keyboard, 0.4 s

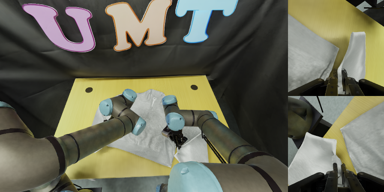R 211 821 258, 25 84 -48, -64 51 57, 9. L -208 817 352, -46 85 -27, -84 -51 -19, 10. Camera 901, 1 79 61, 100 -1 0

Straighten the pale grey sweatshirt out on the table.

R> a1 f9 i1 l1 x9 L> d1 f9 i1 j1 x10
